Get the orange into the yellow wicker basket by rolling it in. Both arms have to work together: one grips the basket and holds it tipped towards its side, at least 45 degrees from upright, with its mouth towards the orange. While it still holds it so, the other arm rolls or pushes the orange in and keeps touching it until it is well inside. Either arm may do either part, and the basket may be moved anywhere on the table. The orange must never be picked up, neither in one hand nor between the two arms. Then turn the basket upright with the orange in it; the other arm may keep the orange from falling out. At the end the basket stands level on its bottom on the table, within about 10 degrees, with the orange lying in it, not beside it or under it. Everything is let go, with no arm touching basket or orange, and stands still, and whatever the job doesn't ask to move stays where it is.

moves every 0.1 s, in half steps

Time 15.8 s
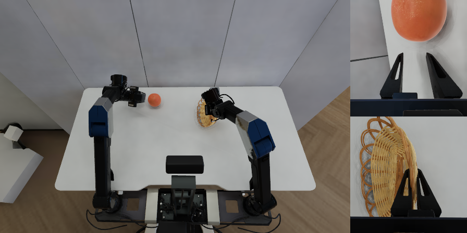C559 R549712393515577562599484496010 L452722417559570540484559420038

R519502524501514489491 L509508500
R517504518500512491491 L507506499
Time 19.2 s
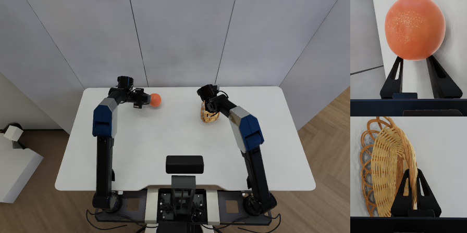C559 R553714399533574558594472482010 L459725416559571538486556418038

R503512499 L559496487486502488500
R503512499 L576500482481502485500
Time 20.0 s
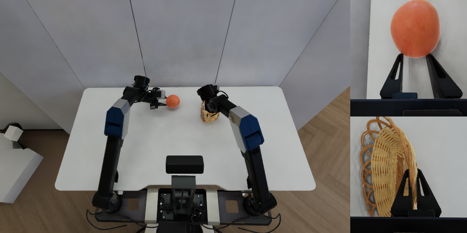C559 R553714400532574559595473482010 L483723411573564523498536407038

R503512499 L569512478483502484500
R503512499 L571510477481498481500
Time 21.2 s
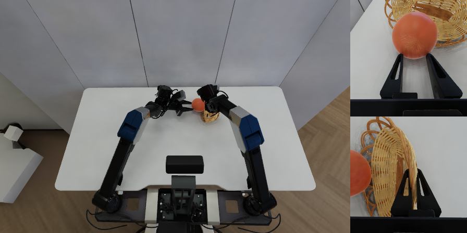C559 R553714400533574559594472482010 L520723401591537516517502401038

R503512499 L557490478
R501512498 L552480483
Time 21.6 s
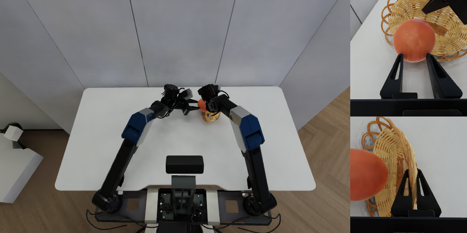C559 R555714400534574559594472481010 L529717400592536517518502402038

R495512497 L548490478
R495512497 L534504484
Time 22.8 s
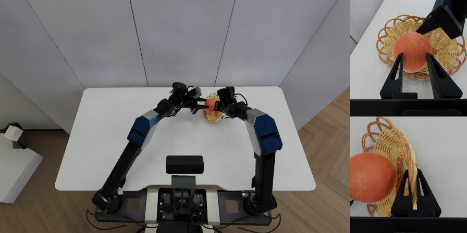C559 R560718399502577563597513481010 L538711397593534516516503401038

R513514493506500540491 L515518490495500504500
R511514492508498540491 L506520489495500504500
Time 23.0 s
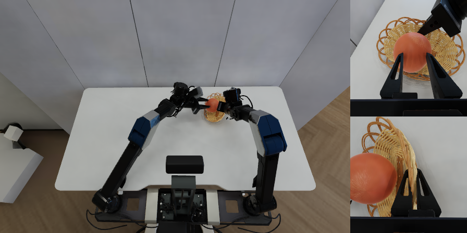C559 R561720399492575565595526482010 L539711397593534516516504401038

R511516492508498540491 L499516486494502503500
R511516492506500540491 L487504486
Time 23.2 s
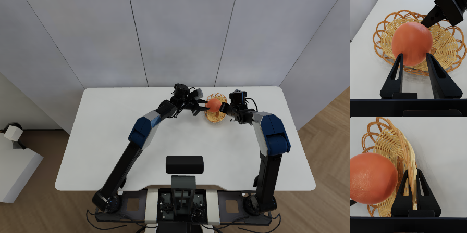C559 R562721398481572567590540483010 L539714396592537515516501401038

R514516494507500538491 L482486488
R509510496504500522491 L486478492
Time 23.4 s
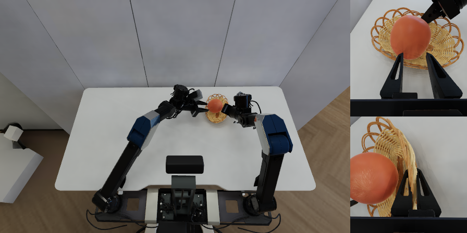C559 R563723397472568568584551484010 L538714394592537514515500401038

R510506499503500515491 L486476497
R504506500505500516491 L483482498
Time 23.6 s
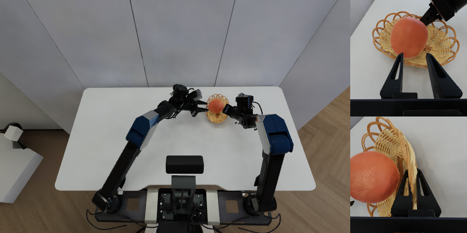C559 R563724397469566569582555484010 L537712393592537514515500401038

R507506499504500518491 L479486498
R507506499504500514491 L480484499
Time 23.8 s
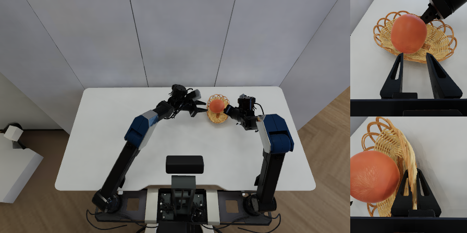C559 R563725397465563569578560485010 L536712393592537514515500401038

R506506501504500514491 L480482499
R504506500504502514491 L480482499
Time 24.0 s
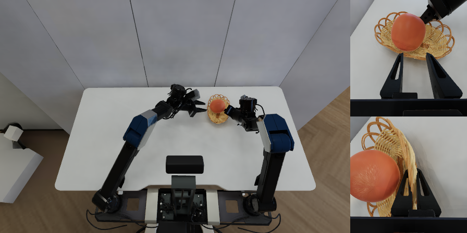C559 R564725397462561570575564485010 L535711392592537514515500401038

R504504500504502514491 L482486499
R503502499503500506491 L487488502
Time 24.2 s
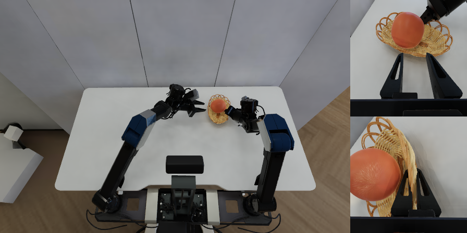C559 R564726397460558571572567485010 L534710392592537514515500401038

R502500501 L492492502
L494494503
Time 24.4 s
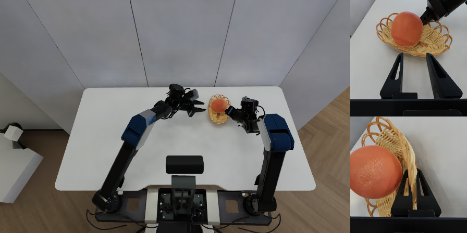C559 R564726397460558571572568485010 L533710392592537514515500401038

L494494503
L494494503
L494494503
L495494504
L494496503
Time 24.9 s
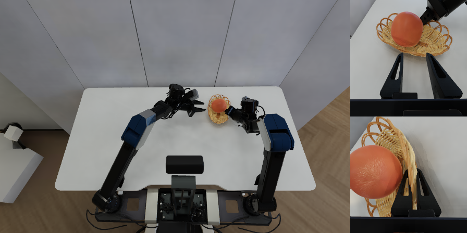C559 R564726397460558571572568486010 L533710392592537514515500401038

L494496503
L494496503
L495496504
L496496503
L495496502
L495496502
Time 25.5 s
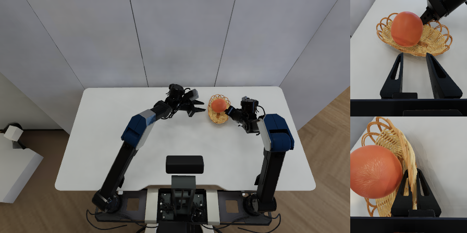C559 R564726397460558571572568486010 L533710392592537514515500401038

L495494504
L495494504
L495496504
L495496504
L496496503
L495496502
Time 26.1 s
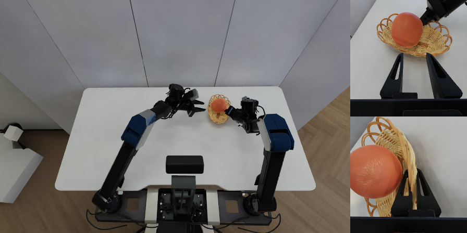C559 R564726397460558571572568486010 L533710392592537514515500401038

L495498502
L496496503
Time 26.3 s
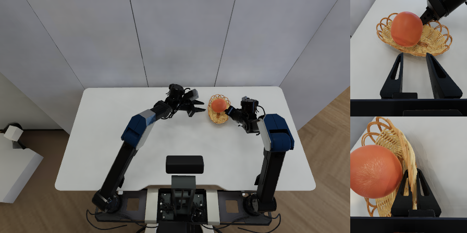C559 R564726397460558571572568486010 L533710392592537514515500401038

L496496503
L495496504
L495496504
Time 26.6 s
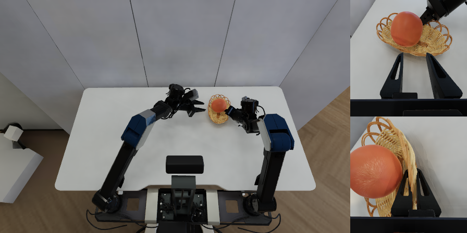C559 R564726397460558571572568486010 L533710392592537514515500401038

R500500500500500500514 L495496504
R500500500500500500513 L495496502
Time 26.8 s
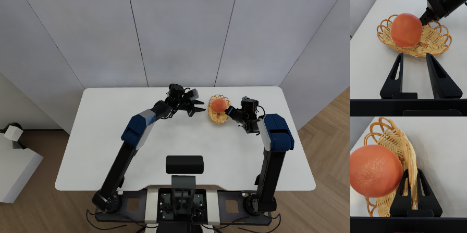C559 R564726397460558571572568486016 L533710392592537514515500401038

R500500500500500500510 L495498502
L496498503
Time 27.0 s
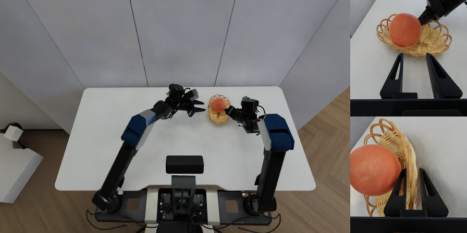C559 R564726397460558571572568486021 L533710392592537514515500401038

L495496504
L495496504
R506490497 L490490501
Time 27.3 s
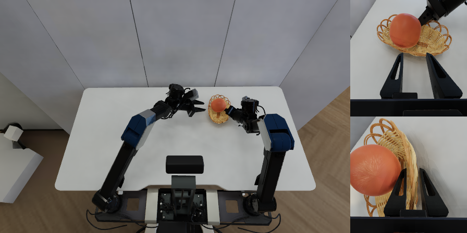C559 R565726397460558571572568486021 L533710392592537514515500401038

R516478495 L486484501
R528458495499500502507 L481476501
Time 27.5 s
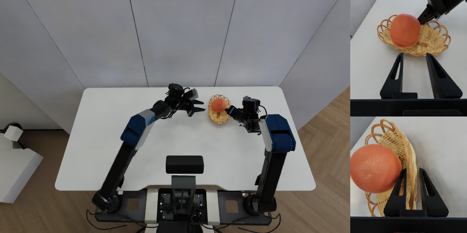C559 R566724397460558570572567486023 L532709392592537514515500401038

R533450497502500501507 L478474502
R530452498 L481476501
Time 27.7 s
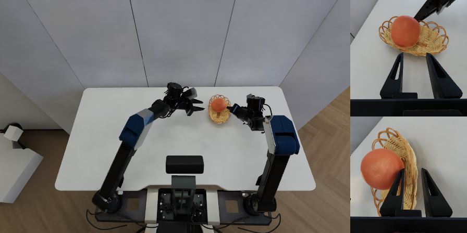C559 R569719396459558571572568486028 L531707392592537514515500401038

R522462498 L484482500
R515472497 L488486501
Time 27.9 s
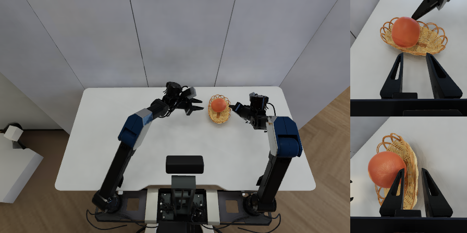C559 R571716396459558571572568486028 L530706392592536514515500401038

R511474497 L488488501
R510478499 L490490501
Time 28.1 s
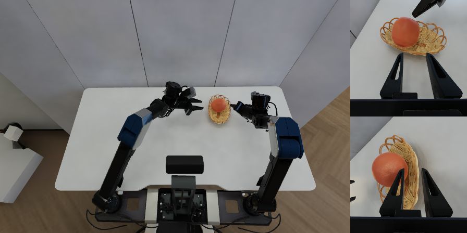C559 R572714396459558571572568486028 L530705391592536514515500401038

R507482499 L489490503
R507484499 L490492501
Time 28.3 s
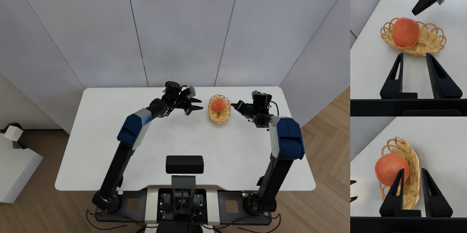C559 R572713396460558571572568486028 L529705391592536514515500401038

R508484498 L490492501
R508482498 L492492502
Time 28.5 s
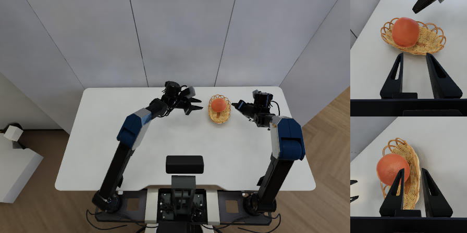C559 R573711396459558571572568486028 L529704391592537514515500401038

R505486498 L492492502
R503494499 L492494502
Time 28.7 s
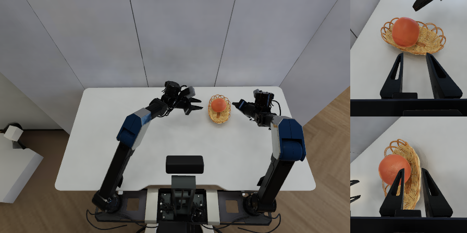C559 R573710396460557571572568487028 L529704391592537514515500401038

L494494503
L494494503
